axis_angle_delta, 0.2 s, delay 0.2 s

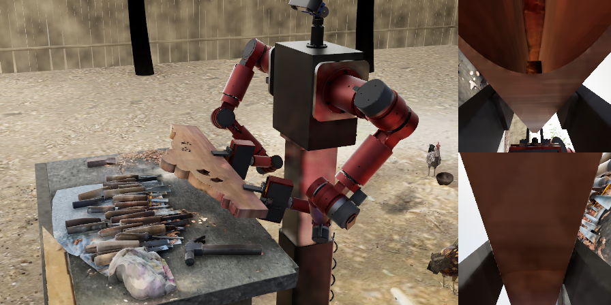R 315 -160 170, 97 9 22, 23 -14 -96, 33. L 288 84 129, 92 -28 26, -23 14 96, 32. Camera 910 1612 876, -33 -88 -34, -94 35 0

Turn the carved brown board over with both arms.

right position: -1.6 0.0 -2.0; rotation: 0.60 0.79 -0.11 2.1; gripper: 0.0
left position: -1.6 0.0 -1.3; rotation: 0.75 0.63 -0.19 2.3; gripper: 0.0
